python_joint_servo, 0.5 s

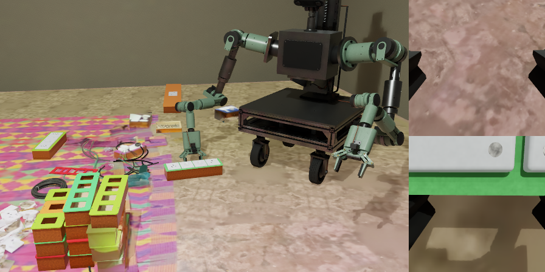R joints 94 -81 -67 -86 29 88 -60, 460 -442 26, 15 19 -97, 79 -62 0, 74. L joints 68 89 -88 -113 2 89 -19, 663 451 309, 71 0 -70, -2 -100 -2, 75. Torso joints 12. Base. Camera 2049 838 948, -75 -57 -34, -60 80 0
right.servo_j([1.645, -1.416, -1.169, -1.493, 0.509, 1.532, -1.054])
right.gripper.move(0.074)
left.servo_j([1.192, 1.546, -1.530, -1.981, 0.043, 1.552, -0.325])
left.gripper.move(0.075)
torso.move(0.012)
base.move(0.000, 0.000, 0.000)

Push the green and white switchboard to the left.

right.servo_j([1.822, -1.540, -1.218, -1.349, 0.430, 1.400, -0.964])
right.gripper.move(0.075)
